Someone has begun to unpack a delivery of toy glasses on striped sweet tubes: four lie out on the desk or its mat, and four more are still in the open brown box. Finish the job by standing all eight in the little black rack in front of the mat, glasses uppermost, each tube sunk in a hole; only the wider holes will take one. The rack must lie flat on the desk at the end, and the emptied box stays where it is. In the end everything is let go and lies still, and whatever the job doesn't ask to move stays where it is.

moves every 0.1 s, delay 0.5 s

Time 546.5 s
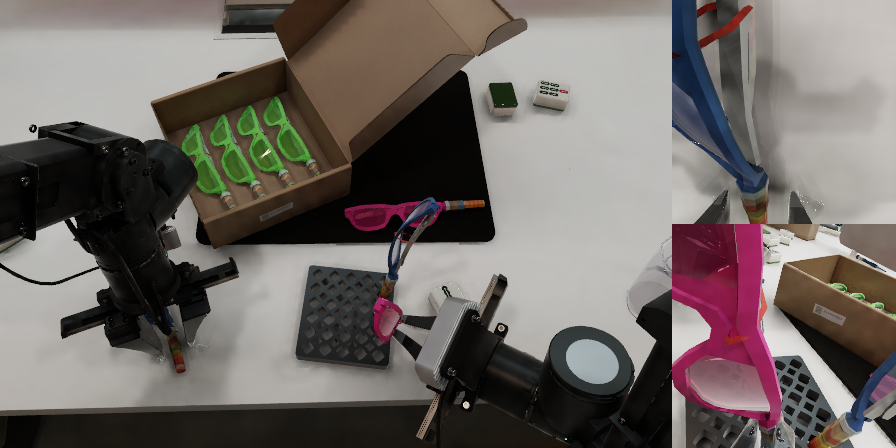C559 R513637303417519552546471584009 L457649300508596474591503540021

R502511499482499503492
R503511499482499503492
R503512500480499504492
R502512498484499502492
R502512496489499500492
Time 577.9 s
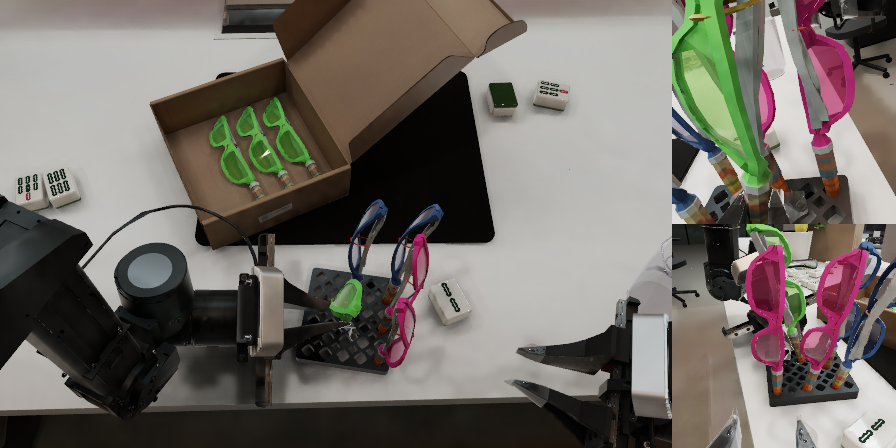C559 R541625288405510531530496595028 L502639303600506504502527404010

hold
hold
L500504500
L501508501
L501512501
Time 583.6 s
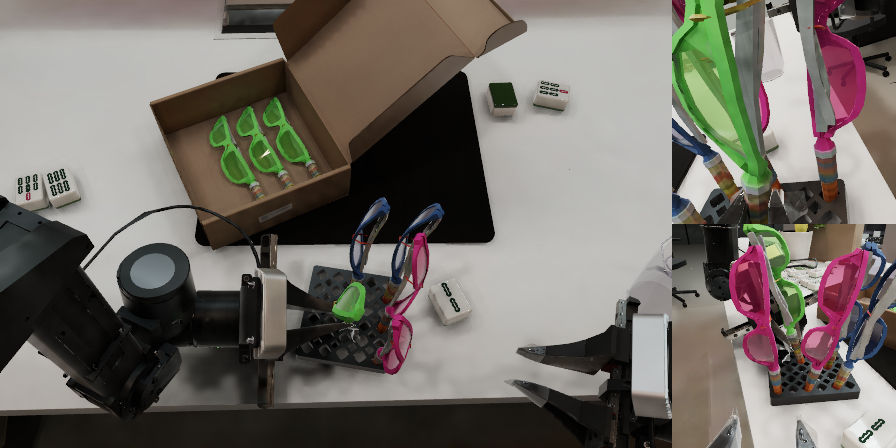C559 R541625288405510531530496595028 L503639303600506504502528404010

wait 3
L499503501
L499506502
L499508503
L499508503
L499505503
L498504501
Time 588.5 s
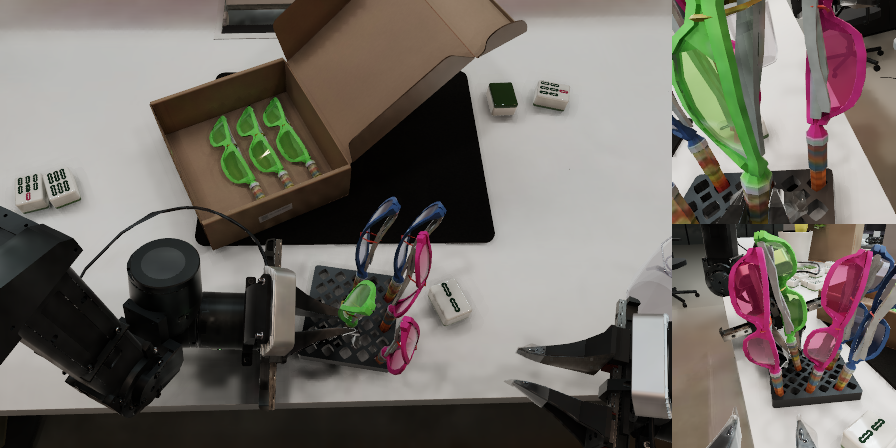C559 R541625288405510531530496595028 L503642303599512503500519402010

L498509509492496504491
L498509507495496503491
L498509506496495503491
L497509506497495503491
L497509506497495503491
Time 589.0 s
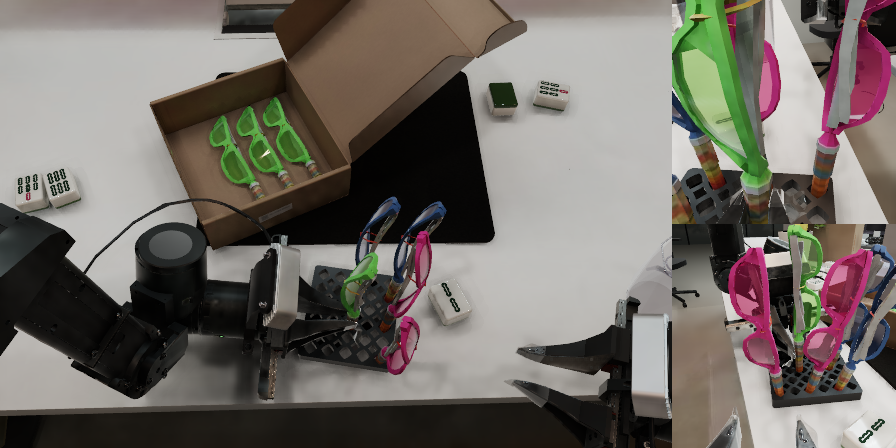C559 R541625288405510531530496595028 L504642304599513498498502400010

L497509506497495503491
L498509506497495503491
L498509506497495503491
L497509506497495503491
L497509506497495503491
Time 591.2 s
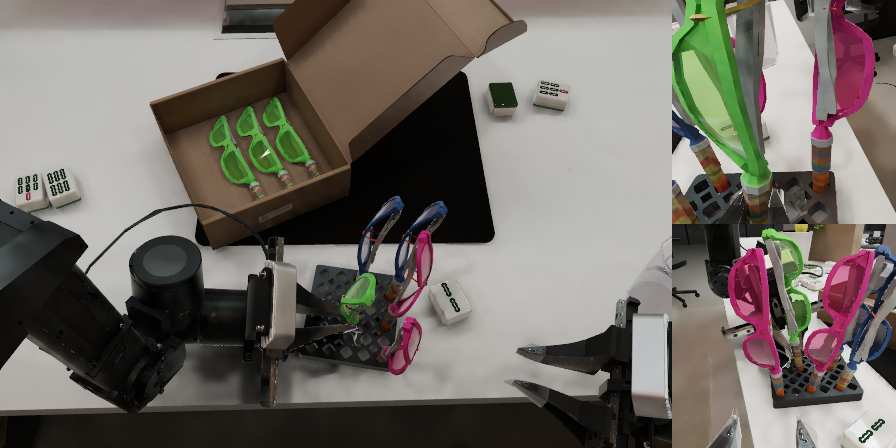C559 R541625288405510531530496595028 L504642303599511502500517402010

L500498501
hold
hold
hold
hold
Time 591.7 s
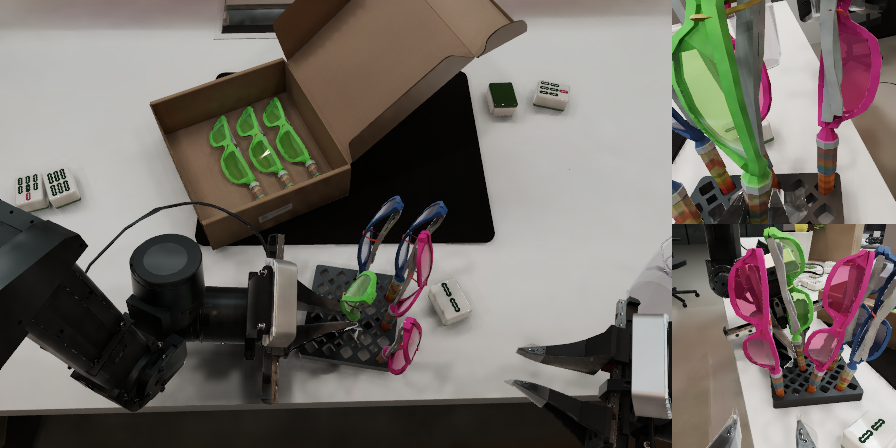C559 R541625288405510531530496595028 L504641304599511503501519402010

L500501499
L500502499
L499504499
L499505499
L499506499
L499506499
L499505499497500501491
L500504499495500503491
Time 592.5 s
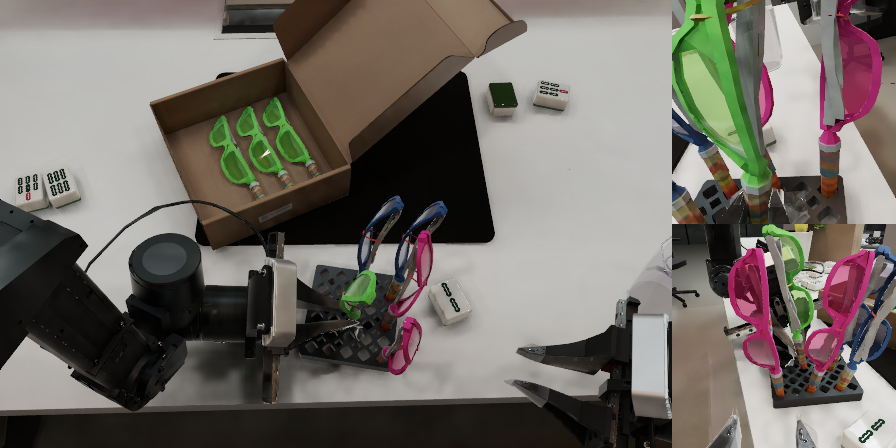C559 R541625288405510531530496595028 L504641304599510503501520402010

L500504499493500504491
L500504500492499504491
L500505501490499503491
L500505502489499503491
L500505503488499503491
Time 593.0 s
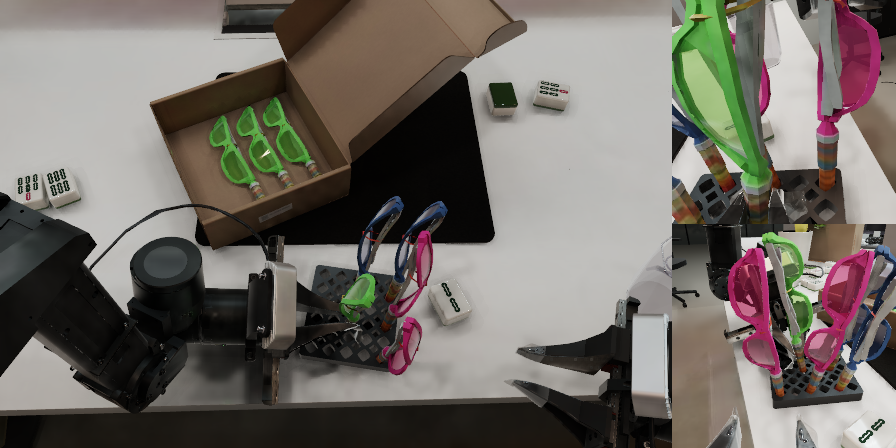C559 R541625288405510531530496595028 L504642304599511503501519402010

L500504503488499503491
L500503503490500501491
L500502503492500500491
L499502501495500500491
L499502500497500500491
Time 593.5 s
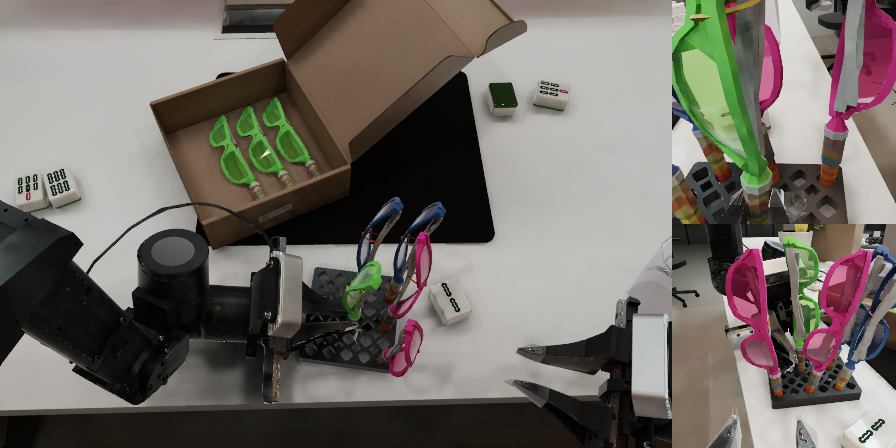C559 R541625288405510531530496595028 L504644305599515502501507400010

L499502499
L499502499
L499502499
L499502499
L500502499
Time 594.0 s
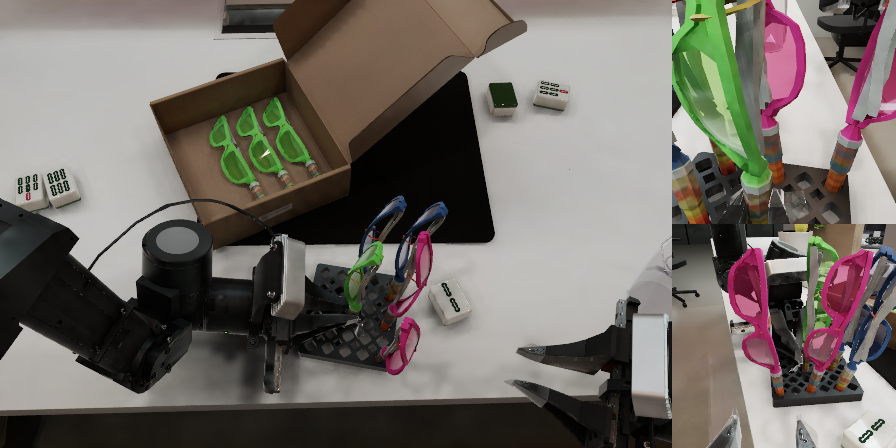C559 R541625288405510531530496595028 L504644306599516502502498400010

hold
hold
hold
hold
L500500500500500500519
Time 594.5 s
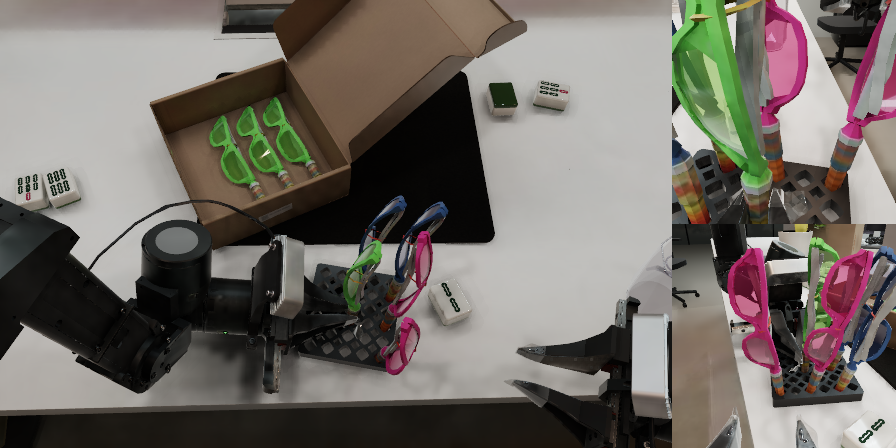C559 R541625288405510531530496595028 L504644306599516502502496400010

L500500500500500500519
L499499499500500500515
L498499500
L492498500
L486496501
L482492500497494504500
L481488500493489507500
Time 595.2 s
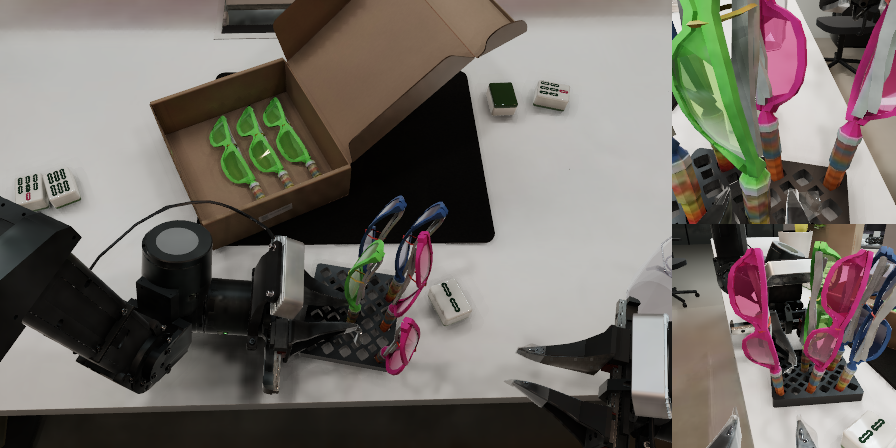C559 R541625288405510531530496595028 L504644306599516501502496400026

L482488504491485509500
L482491506489483511500
L483494509488482511493
L484495510487483511493
L485496513486483511500
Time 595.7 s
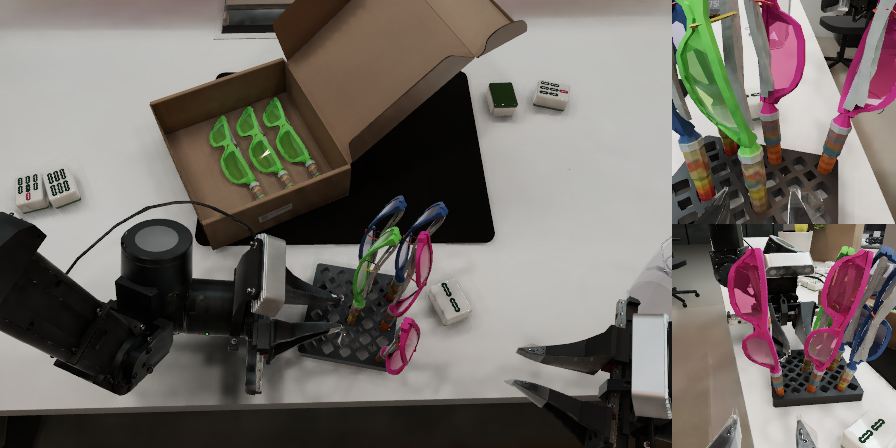C559 R541625288405510531530496595028 L499642305598518504506493400027

L486495514486483511500
L487495517486483511500
L489496517485484511500
L490496518485484511500
L490496518485484511500
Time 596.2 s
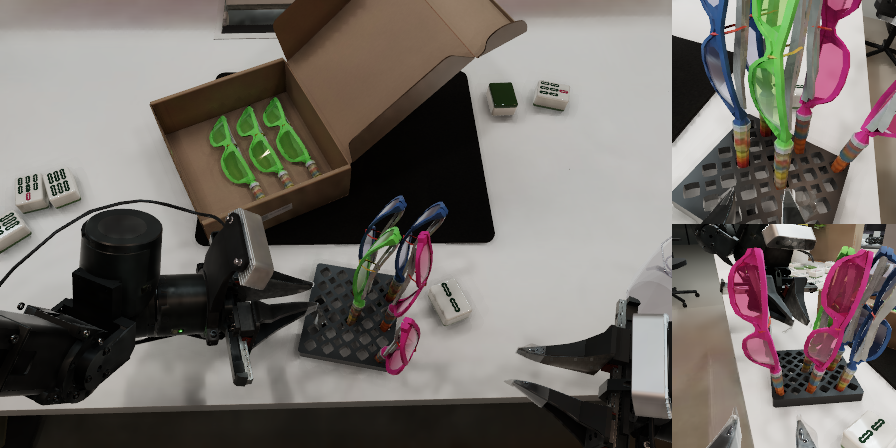C559 R541625288405510531530496595028 L492636308591534523530481407021

L491496519485484511500
L492496519485484511500
L493497519485485511500
L493500519484485511500
L493500519483485511500
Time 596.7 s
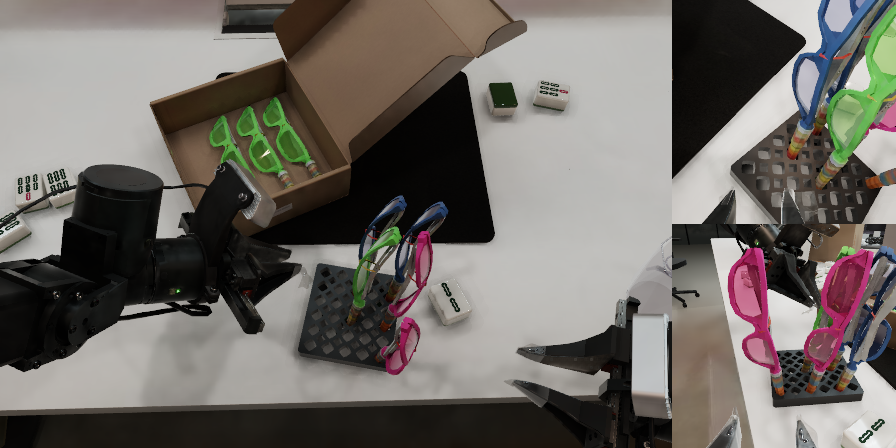C559 R541625288405510531530496595028 L488632316578553534555469422021

L493500519483485510500
L493500518484484510500
L493501517484484510500
L494502515484484510500
L493503514484484510500
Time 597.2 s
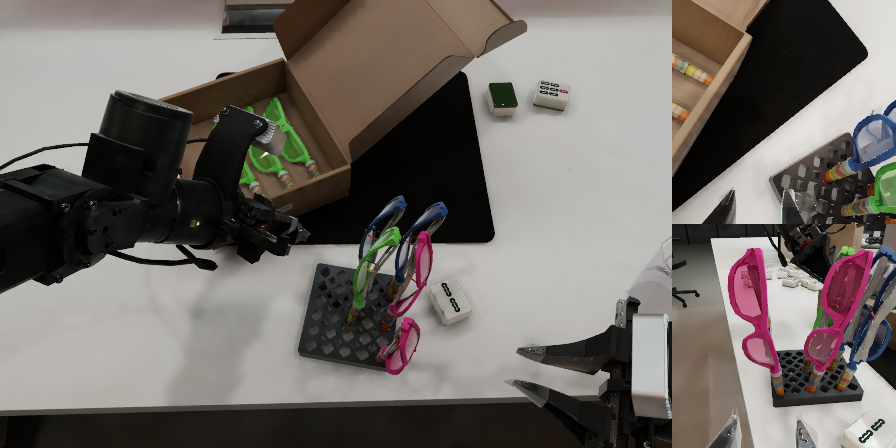C559 R541625288405510531530496595028 L486628327561571536575464444021

L492505512484483509500
L491505511485483509500
L490507509485482508500
L489508508486482508500
L488510506486482508500
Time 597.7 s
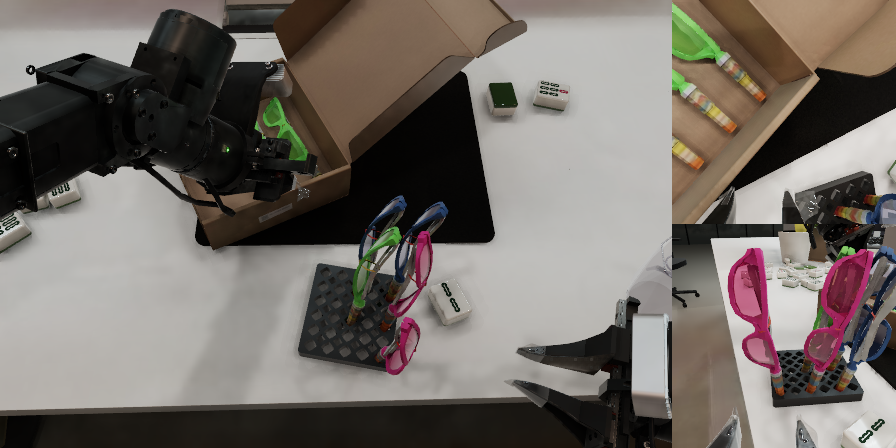C559 R541625288405510531530496595028 L486627337544585530589464472021

L487511505487481508500
L485513504488480508500
L484513503489481508500
L487509500492487506500
L487507499493489505500
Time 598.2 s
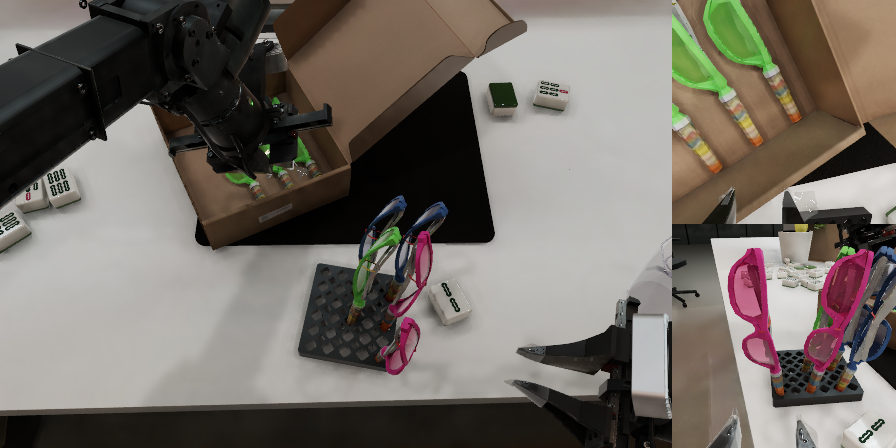C559 R541625288405510531530496595028 L485629345529594520595470503021

L488506500495490505500
L488507500495490505500
L489506499495492505500
L490505498495492505500
L489506498496492505500
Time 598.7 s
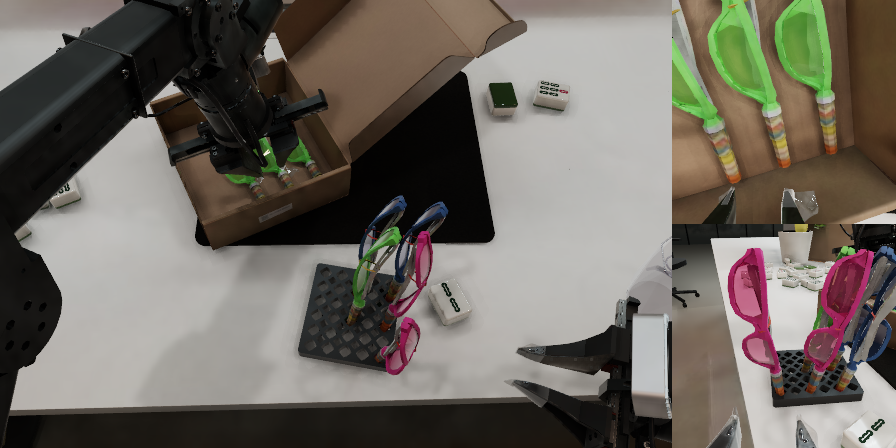C559 R541625288405510531530496595028 L482634348518598512593479530021

L488506498496492505500
L490504499497495504500
L492501498498497503500
L494500497499499503500
L494499497499499503500
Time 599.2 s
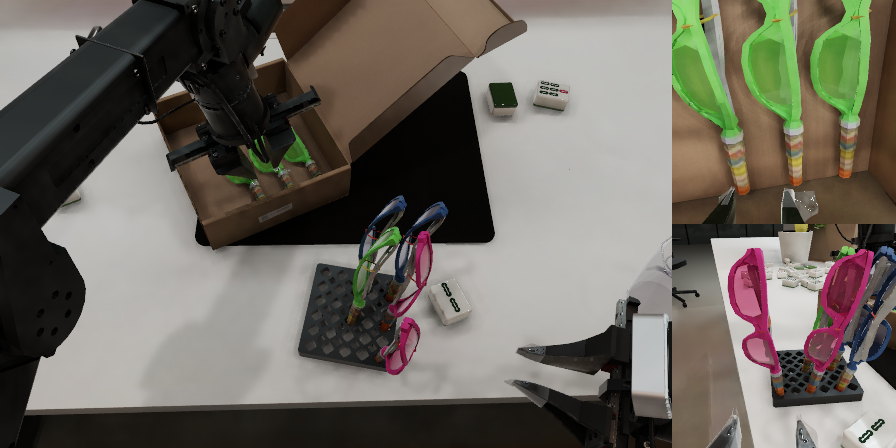C559 R541625288405510531530496595028 L480637349514599508589484543021

L494498497
L495498497
L496498498
L497498499
L499498499
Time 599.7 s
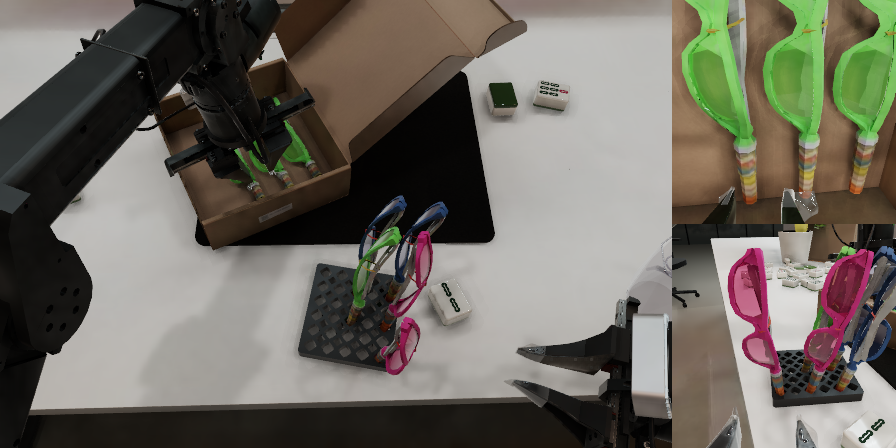C559 R541625288405510531530496595028 L478639349512599506587487548021

L500498500
L500498501
hold
hold
hold
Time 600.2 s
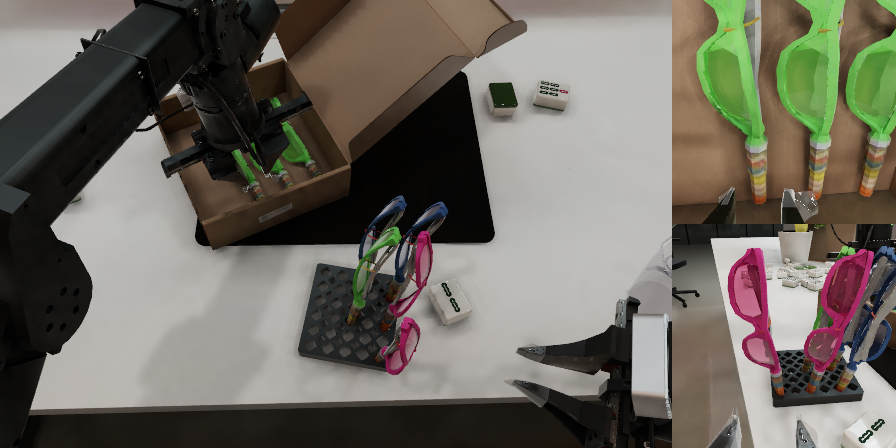C559 R541625288405510531530496595028 L477639348509599505587490549021

hold
L500507500499500501500
L500513500498501501500
L500519500497501502500
L500521500496501503500
L500518500496500503500
L500517499497500502500
L500515498497500502500
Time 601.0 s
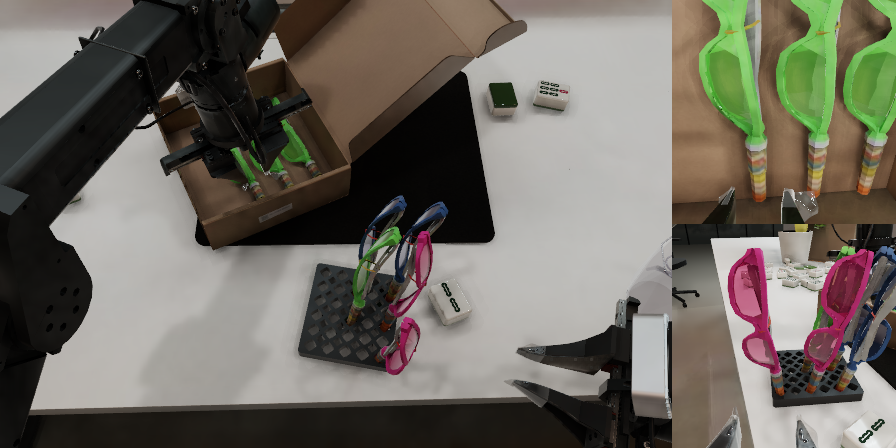C559 R541625288405510531530496595028 L477639349509599505587490549021

L501513499
L501510499
L501508499
L500507500499501501479
L500506500499501501479
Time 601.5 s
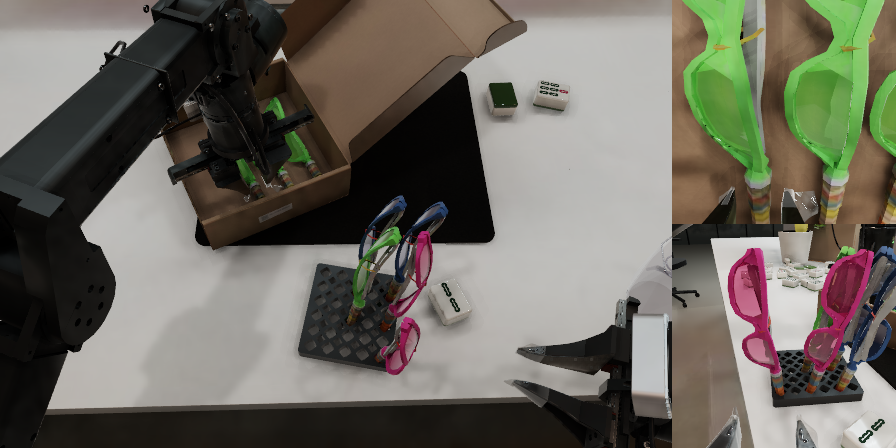C559 R541625288405510531530496595028 L477646349506600501587494549021

L500505498499501500490
L500505498499500500491
L500505498499500500491
L500504498
L500504498
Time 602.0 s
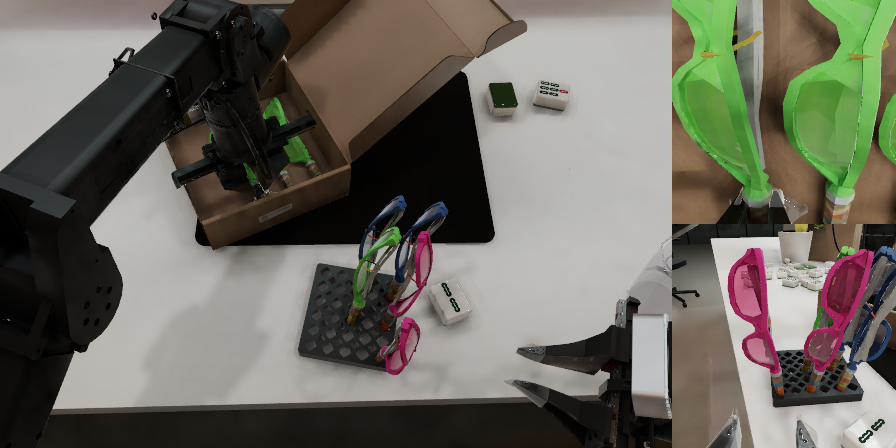C559 R541625288405510531530496595028 L477648349505600500587496549010

L499498498501501501491
L498493499504503501491
L495485499507505502491
L494477501511506503491
L494466506518507502491
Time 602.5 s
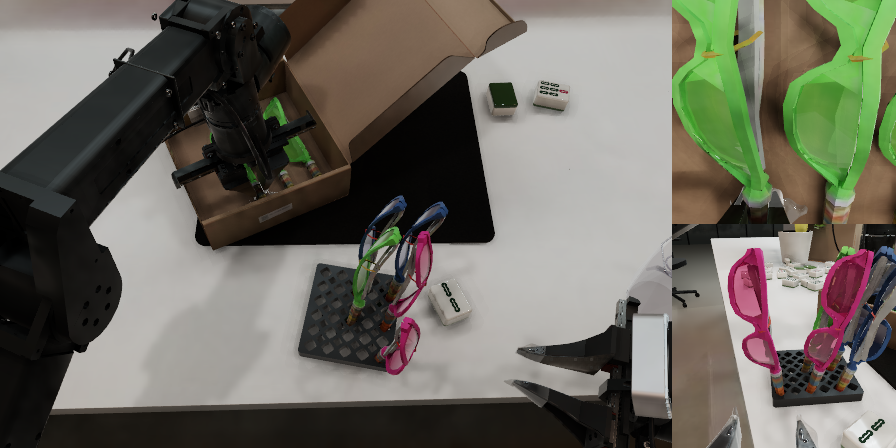C559 R541625288405510531530496595028 L477648349505600500587495549009

L494460509522509501491
L494460510523510501491
L494462510523511501491
L495465508523511500491
L497466508523512500491
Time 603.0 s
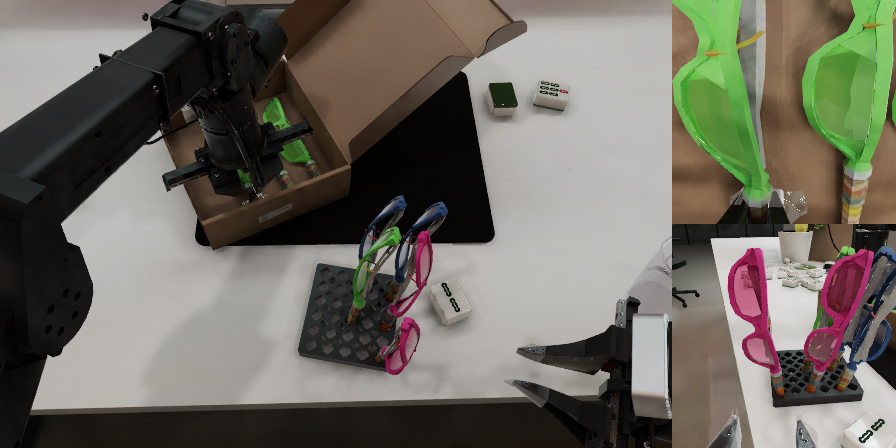C559 R541625288405510531530496595028 L475645347502600506590495544010

L499469508523512499491
L500471506523513498491
L501474504523513497491
L503474503523514496491
L506477500522515495491
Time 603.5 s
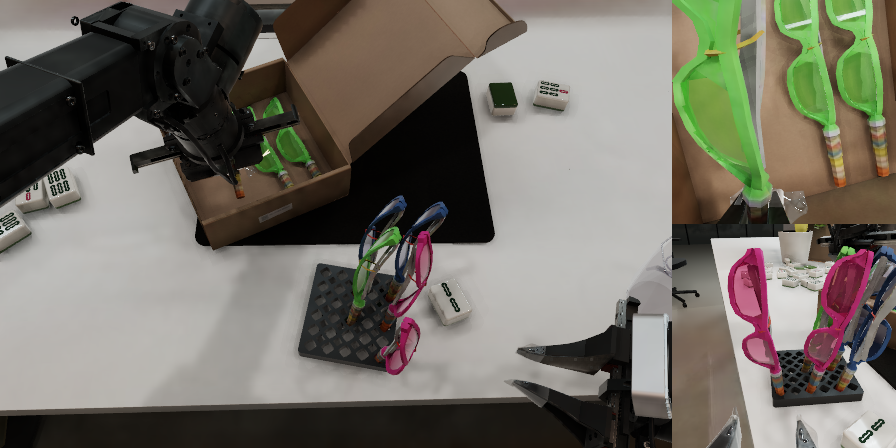C559 R541625288405510531530496595028 L471631347503594535596487526010

L507479498521515494491
L508482494520516494491
L509484492520517493491
L511486488520517493491
L513487486520517492491
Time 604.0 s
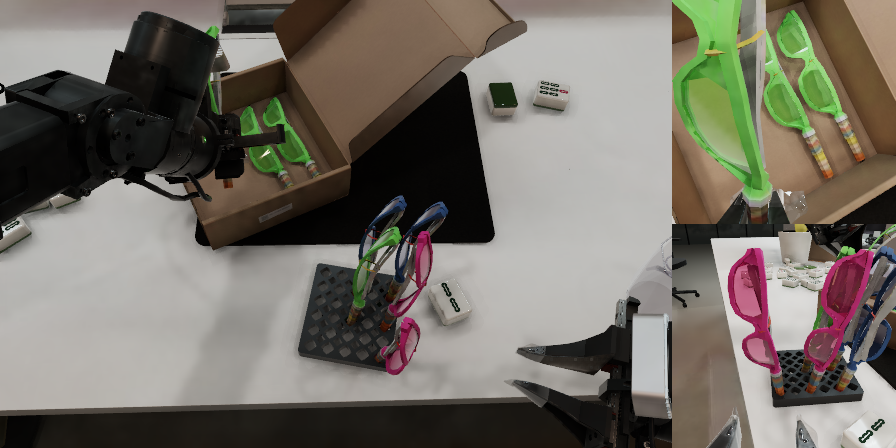C559 R541625288405510531530496595028 L470623344515580559598481501010

L515489482519518492491
L515490480518519492491
L516491478518519492491
L517492476518519492491
L517494474518519492491
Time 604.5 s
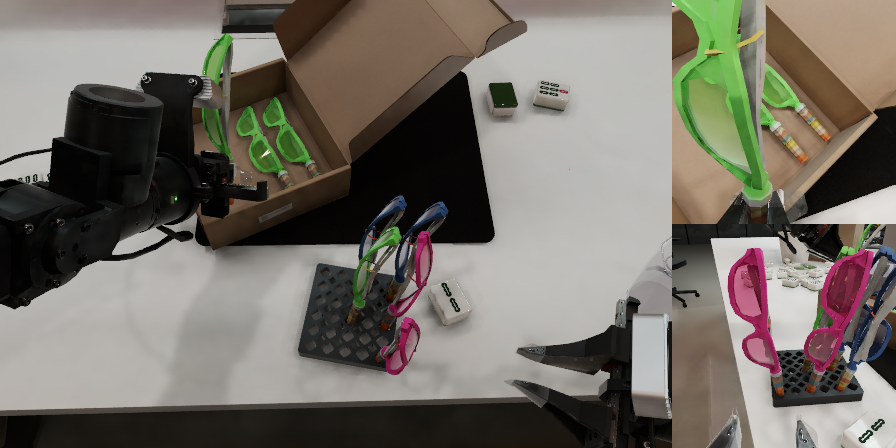C559 R541625288405510531530496595028 L472622337536562569593476473010

L518494472518520492491
L519495472517520492491
L519498471517520493491
L519499471517520493491
L520498471517520494491
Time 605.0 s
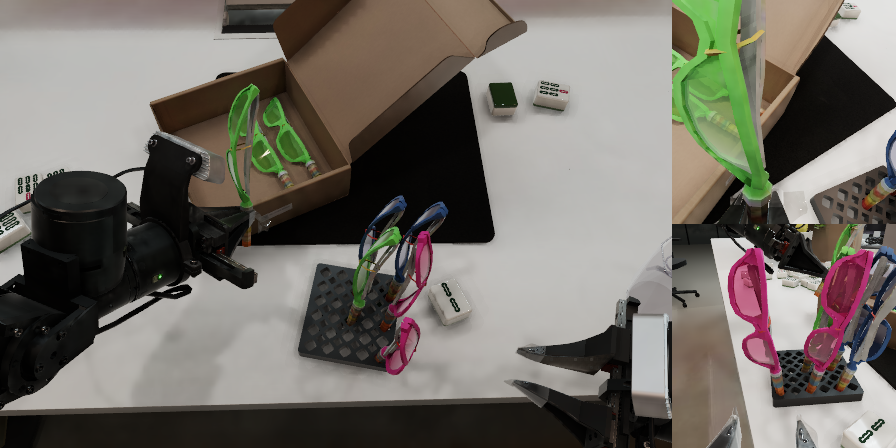C559 R541625288405510531530496595028 L478625324561544566579476444010

L520498473518520494491
L519499474518520494491
L519500476518520494491
L519499477518520494491
L518500481518519495491
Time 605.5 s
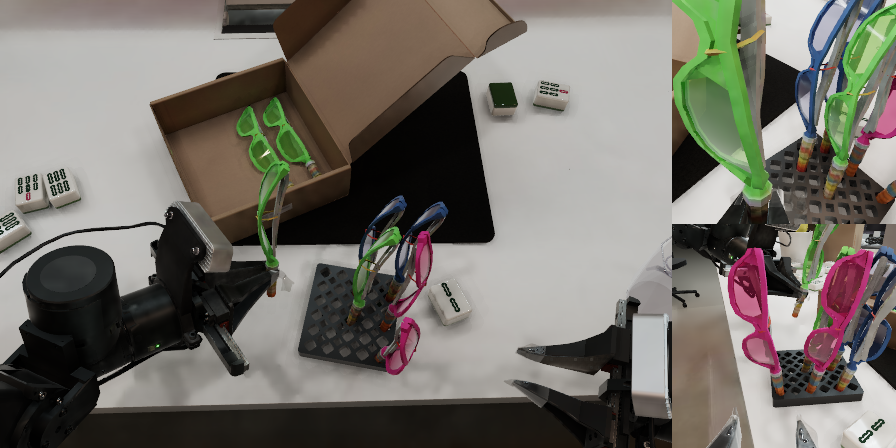C559 R541625288405510531530496595028 L485630311581527552557482420010

L516499485517517495491
L512498489513513496491
L510498492512511497491
L509499494511510497491
L508500494510509498491
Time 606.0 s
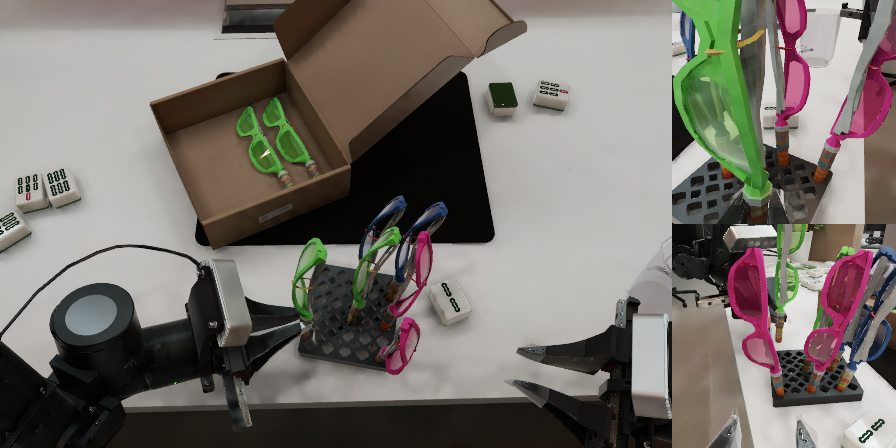C559 R541625288405510531530496595028 L493635300595513529530497405010

L507499494509508498491
L507499495509508498491
L507500496508508498491
L507500497508508498491
L505499497506506498491
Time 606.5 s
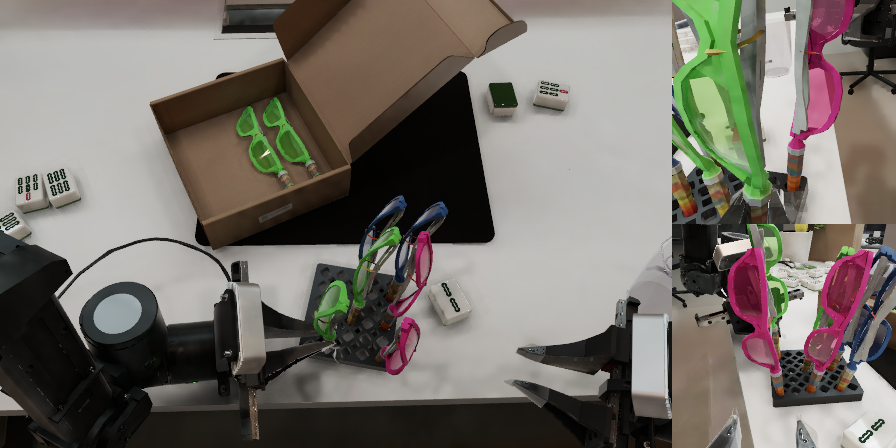C559 R541625288405510531530496595028 L498638297599507513513511401010

L502498497504503499491
L500497497503502499491
L500497498502501499491
L500496498
L500496498
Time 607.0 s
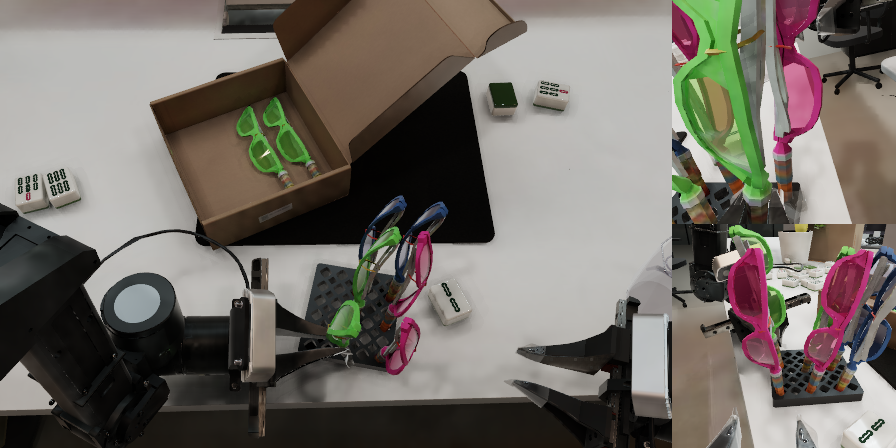C559 R541625288405510531530496595028 L501639296600505504503520402010

L500496499
L500497499
L500498500
hold
hold
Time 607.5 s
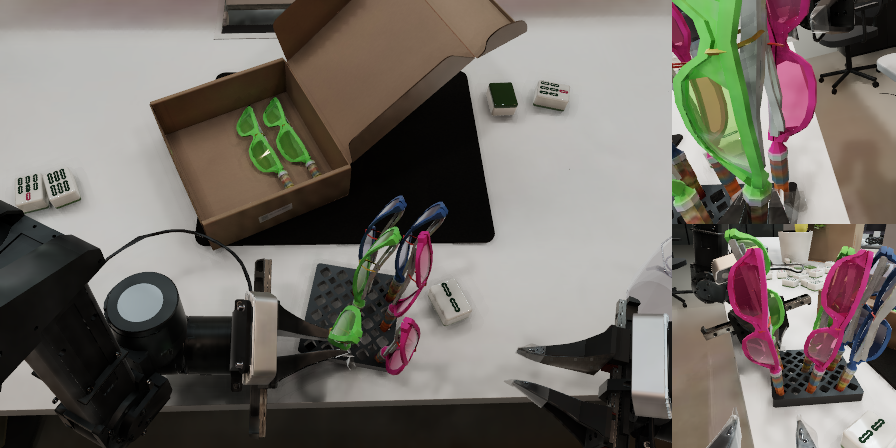C559 R541625288405510531530496595028 L501639296600505502501521402010

hold
L500501500
L501502500
L501504500
L501506499
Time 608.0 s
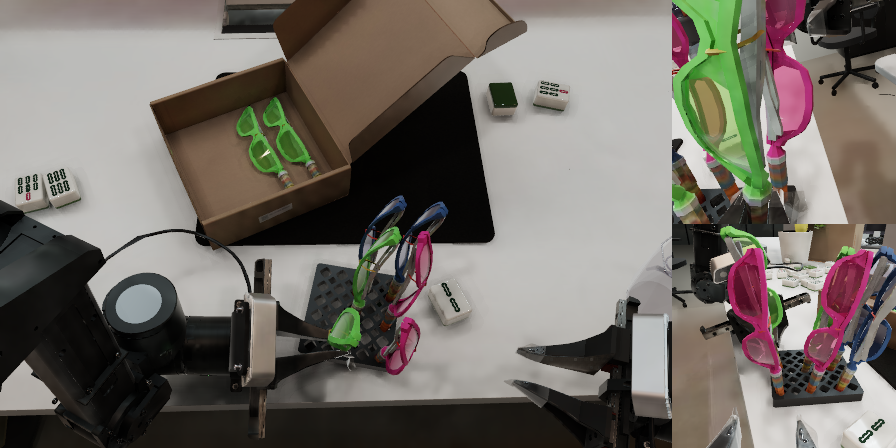C559 R541625288405510531530496595028 L501639296600504502501522403010

L500507499
L500506500
L500505499
L499504498
L499503498
L499503498
L500504498
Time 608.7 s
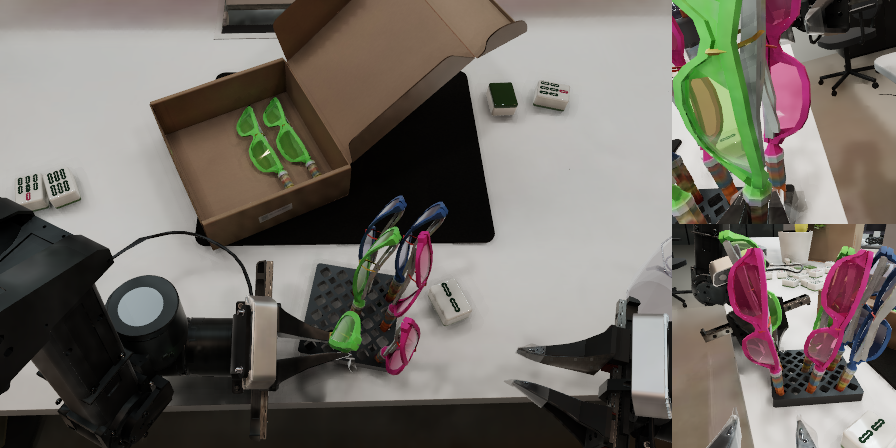C559 R541625288405510531530496595028 L502640295600504501501523403010

L500504498
L500505500495499502491
L500506502492499503491
L501507504487499504491
L501506506485499504491
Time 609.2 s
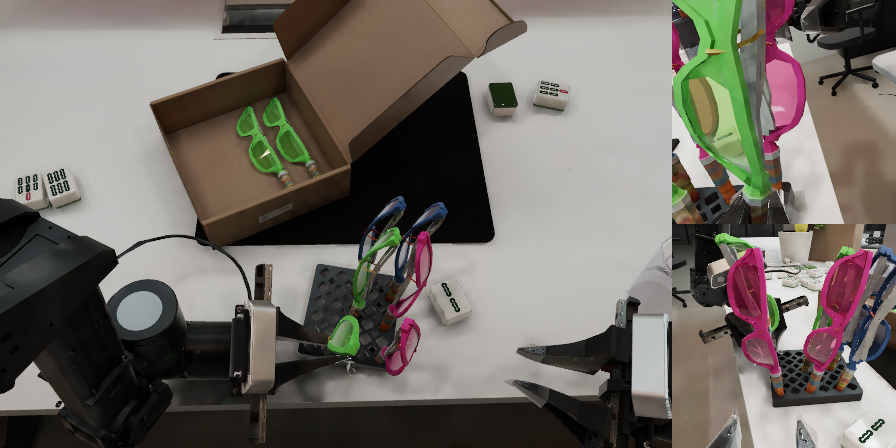C559 R541625288405510531530496595028 L501640295600503501501524403010

L501505506484499504491
L501504505485499504491
L500504506488499504491
L500504506490499504491
L500503504494500503491
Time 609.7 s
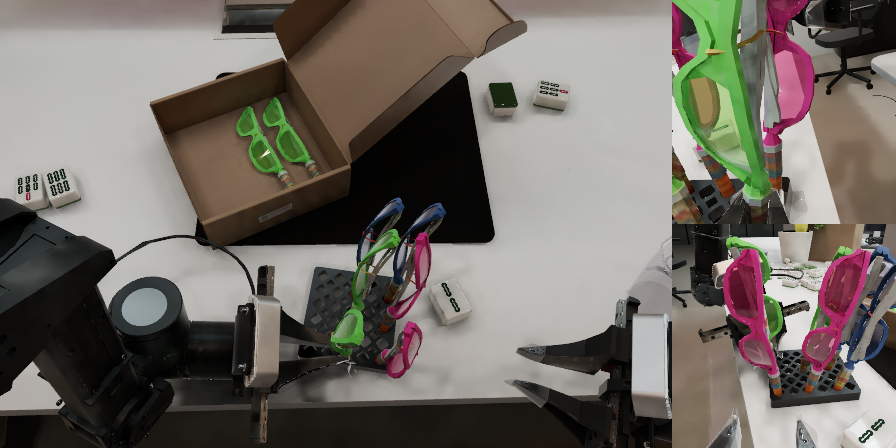C559 R541625288405510531530496595028 L502641295600506501500515401010

L500502502497500501491
L500502501
hold
L499502501
L499502500
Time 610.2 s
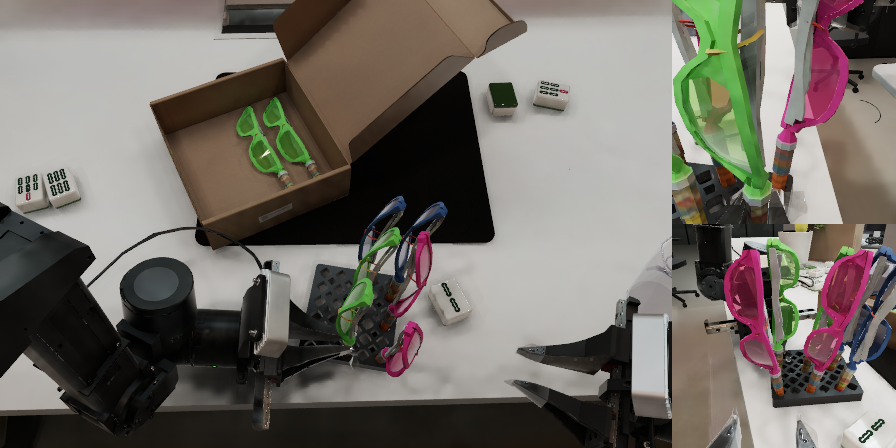C559 R541625288405510531530496595028 L502642297599511501501498400010

hold
hold
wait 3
L500500500499500501519
L500500500500500501519
L499500500500500500515
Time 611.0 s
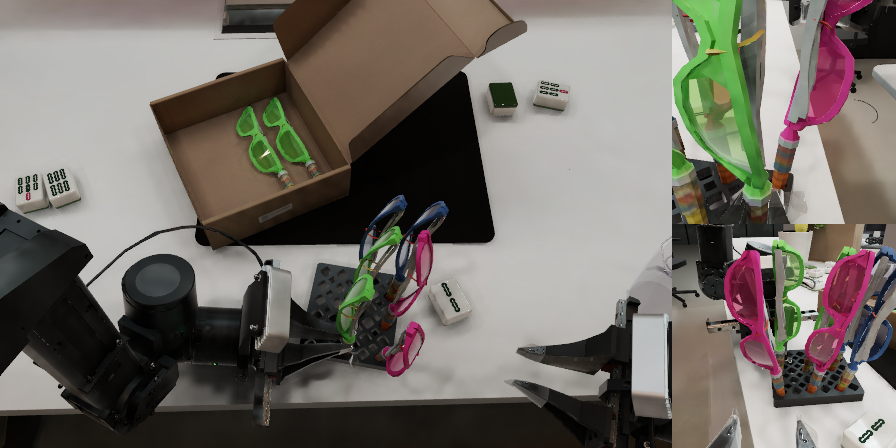C559 R541625288405510531530496595028 L502642298599511500501496400010

L498499501
L492497501
L486496500
L480491504497494503500
L476487508494488506500
L476486515491484508500
L478489520489483509500
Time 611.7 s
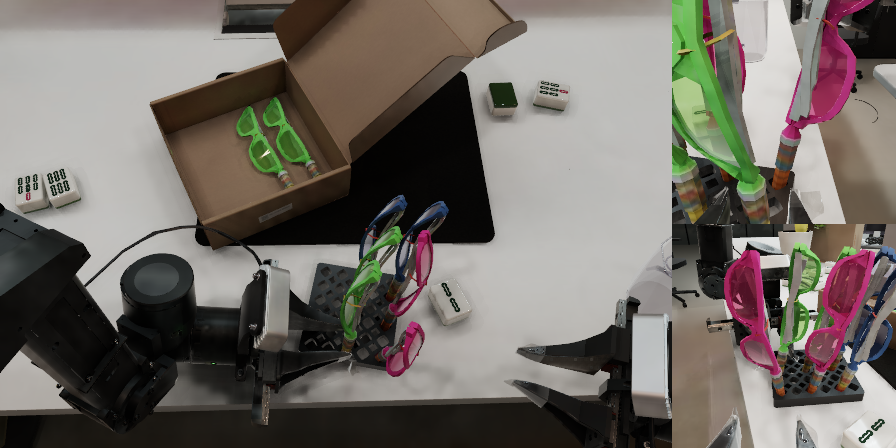C559 R541625288405510531530496595028 L502643298599511501501496400027

L482492522486483510494
L485494523484484510494
L490495524483484510500
L493495525483484510500
L496496526482485510500
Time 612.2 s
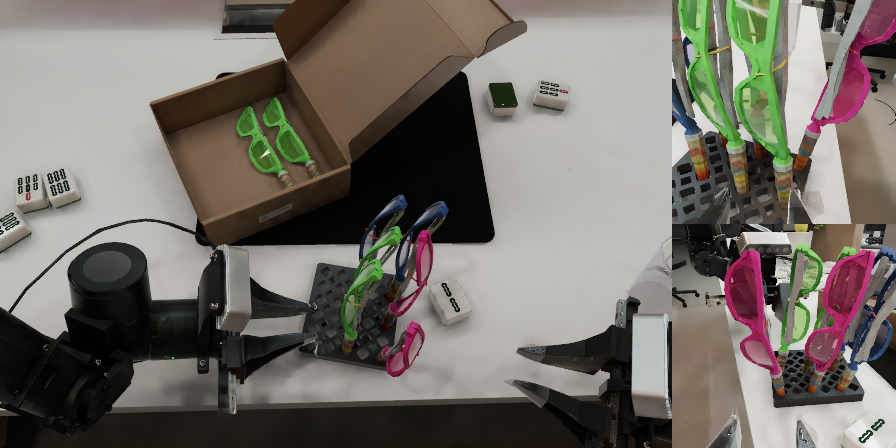C559 R541625288405510531530496595028 L492636302597518514516490402027

L497496526482486510500
L500497525481486510500
L501496524481486509500
L502497524481486509500
L502500524481487510500
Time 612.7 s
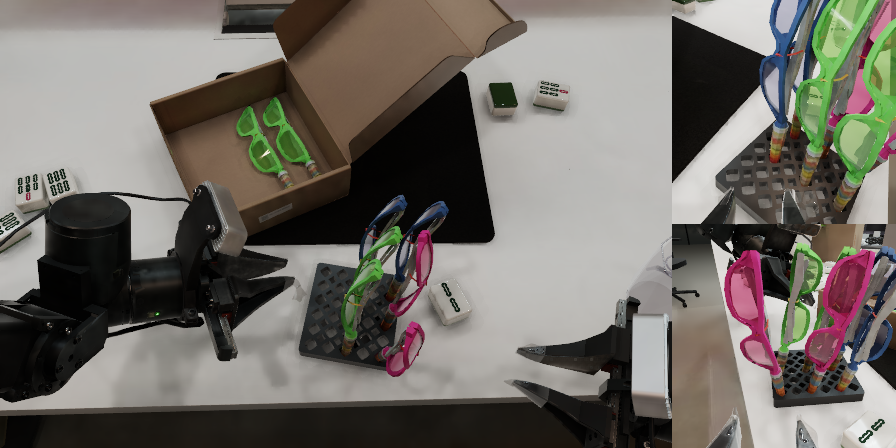C559 R541625288405510531530496595028 L487631313588536532542474413022

L503501523480487510500
L504501521480487509500
L503502519480486509500
L503503518481486509500
L502504517481486509500
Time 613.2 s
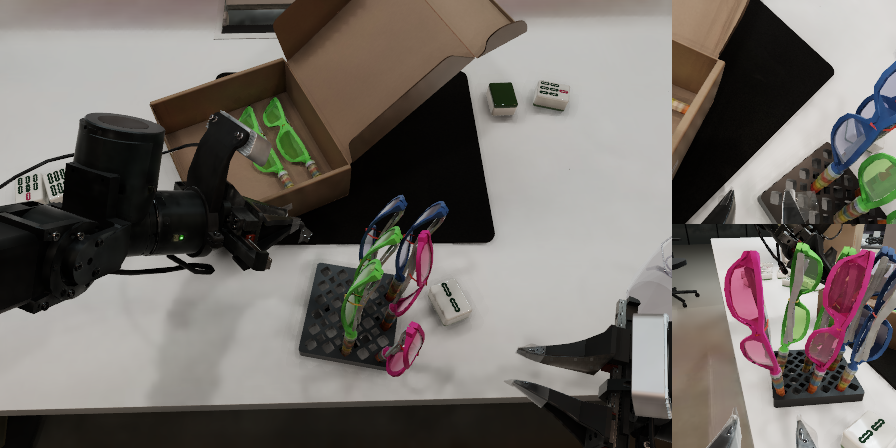C559 R541625288405510531530496595028 L488627327574556537563461433022

L501505515481485509500
L499506513481485509500
L498506511482484509500
L496508509483484508500
L495509507483483508500
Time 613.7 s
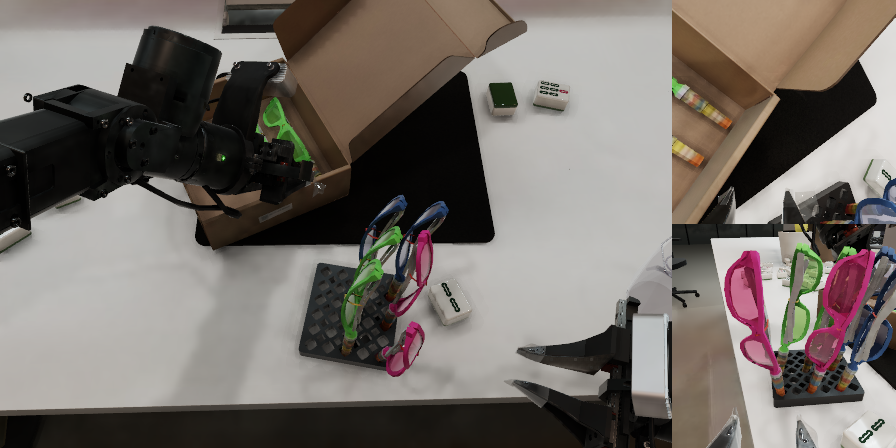C559 R541625288405510531530496595028 L491626339559574533579454459022

L492511506484482508500
L491512504485482508500
L489513502486481508500
L488513501486481508500
L490508499490487506500
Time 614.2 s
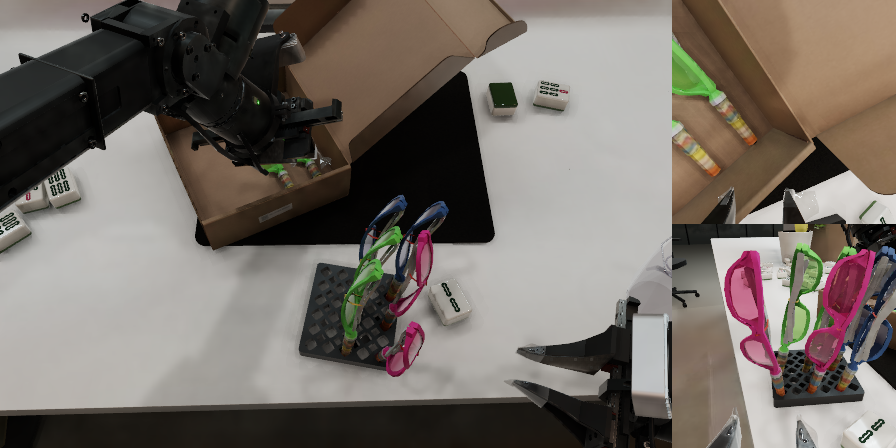C559 R541625288405510531530496595028 L491628348544587524590457491022

L491508497492489505500
L491507498494490504500
L491507499494490504500
L491506499495491504500
L491505499495492504500
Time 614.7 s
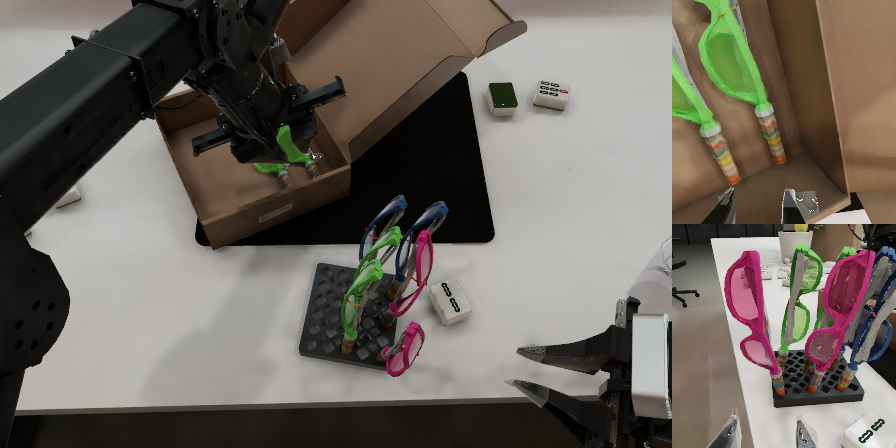C559 R541625288405510531530496595028 L489633352529594516592467523022

L492506499495493504500
L491507498495493504500
L492505497496494504500
L494501497498496503500
L496500497
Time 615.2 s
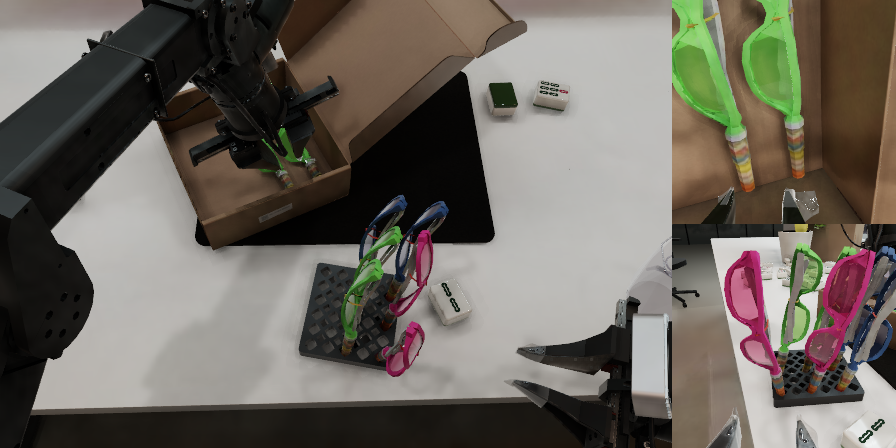C559 R541625288405510531530496595028 L487636352524596513589473538022

L497499497
L498496498
L498496499
L498496498
L499497499
